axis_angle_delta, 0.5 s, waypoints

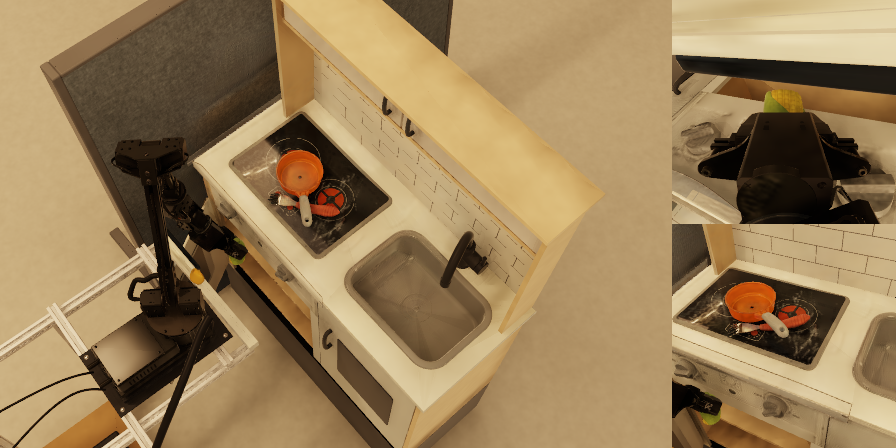R 174 97 -78, 36 -43 -83, 15 90 -41, 33. Camera -107 -574 1390, 28 36 -89, 79 -62 0

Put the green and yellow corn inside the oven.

position: 2.9 -1.1 -10.7; rotation: 0.46 -0.83 0.30 10.4; gripper: 0.0
